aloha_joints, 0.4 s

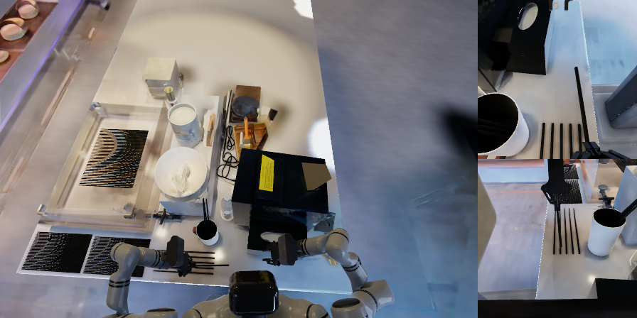R joints 14 99 -93 -123 -105 -97 138, 209 -74 180, 2 61 -79, 100 -6 -2, 28. L joints -1 -89 80 109 98 105 -110, 186 221 144, -2 -50 -87, -100 3 1, 3. Camera 55 35 1245, 49 -1 -87, -4 -100 0
[-0.010, -1.548, 1.389, 1.905, 1.718, 1.837, -1.928, 0.05, 0.246, 1.720, -1.615, -2.154, -1.834, -1.690, 2.403, 0.43]

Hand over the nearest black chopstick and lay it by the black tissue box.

[-0.196, -1.625, 1.466, 2.021, 1.772, 1.837, -2.244, 0.00, 0.557, 1.985, -1.827, -2.077, -2.121, -1.664, 2.651, 0.42]
